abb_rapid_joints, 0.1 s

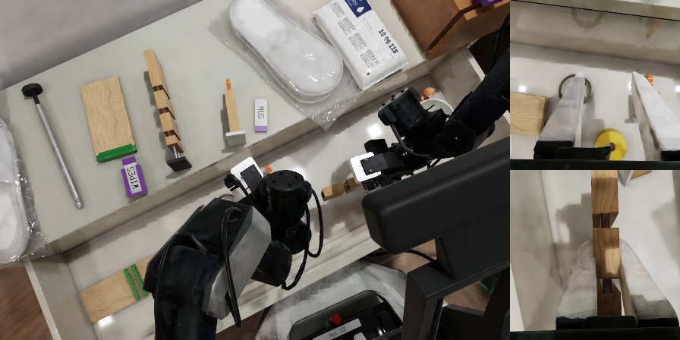R joints 21 119 -49 -23 22 -68, 287 -116 -25, 0 56 -83, 100 -8 -6, 18. L joints -43 130 -55 -58 52 -19, 367 90 -13, 66 14 -74, 19 -98 -1, 38. Camera 251 119 762, 17 -7 -98, -40 -92 0
T_ROB_R: MoveAbsJ [21.0,119.5,-48.5,-23.4,22.5,-67.8], vmax, fine, tool0;
T_ROB_R: g_MoveTo 18.0;
T_ROB_L: MoveAbsJ [-42.7,129.6,-55.4,-57.8,51.5,-19.1], vmax, fine, tool0;
T_ROB_L: g_MoveTo 38.4;

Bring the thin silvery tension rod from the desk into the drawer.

T_ROB_R: MoveAbsJ [23.4,124.0,-53.4,-20.9,23.2,-72.1], vmax, fine, tool0;
T_ROB_R: g_MoveTo 0.0;
T_ROB_L: MoveAbsJ [-40.1,123.4,-47.4,-61.9,48.9,-16.6], vmax, fine, tool0;
T_ROB_L: g_MoveTo 39.6;
